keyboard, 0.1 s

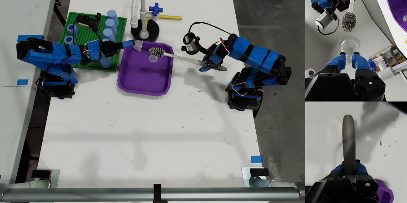R 192 586 332, -18 98 12, -14 9 -99, 10. L -62 515 380, 96 -4 29, -14 83 55, 8. Camera 672, 2 94 33, 100 -2 0

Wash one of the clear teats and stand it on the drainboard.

R> a4 r1 w1 x10 L> x8
